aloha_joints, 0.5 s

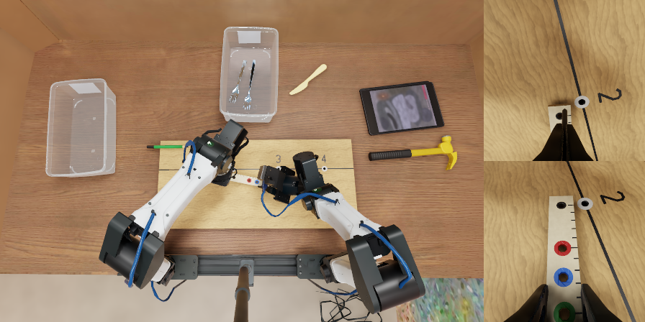R joints 19 91 31 1 -40 -46, 254 -51 47, 16 73 -67, 97 -24 -3, 26. L joints -32 103 77 -61 0 -107, 286 70 99, 2 -2 -100, 96 -27 2, 4. Camera 145 0 919, 20 2 -98, 0 -100 -2
[-0.558, 1.796, 1.348, -1.070, -0.003, -1.864, 0.04, 0.339, 1.596, 0.541, 0.009, -0.694, -0.806, 0.28]

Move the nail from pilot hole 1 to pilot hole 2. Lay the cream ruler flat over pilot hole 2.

[-0.565, 1.796, 1.371, -1.057, 0.000, -1.871, 0.00, 0.336, 1.588, 0.535, 0.010, -0.694, -0.799, 0.00]
